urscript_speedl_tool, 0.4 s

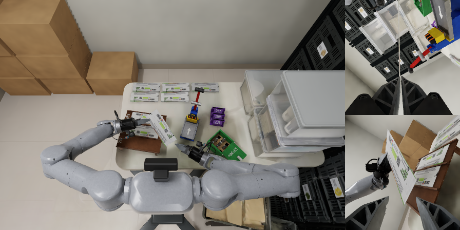R 34 1014 361, -85 11 51, 32 88 36, 36. L -131 956 494, 97 -8 21, -5 85 52, 1. Camera 1212, 0 88 48, 100 -1 0

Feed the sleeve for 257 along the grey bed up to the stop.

speedl(in_tool([0.001, 0.039, 0.049, 0.80, 0.00, 0.01]), a=5) # right
rq_move(164) # right
speedl(in_tool([0.001, 0.001, 0.000, 0.00, 0.00, 0.00]), a=5) # left
rq_move(255) # left
